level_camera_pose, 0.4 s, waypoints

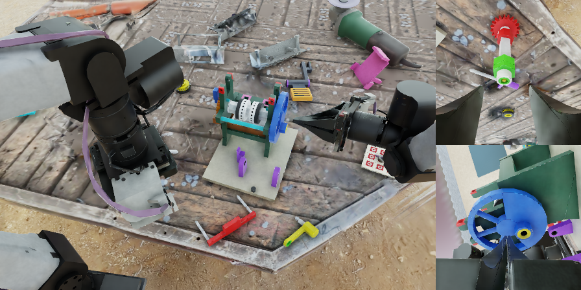R 130 455 417, -85 11 51, -9 93 -36, 0. L -168 420 294, 0 100 -2, -89 -1 -45, 53. Camera 558, -6 78 62, 100 8 0
R532614354415511551491593464000 L458605323500600498411499455053

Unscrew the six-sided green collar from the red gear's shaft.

L459613324500600501410500456054
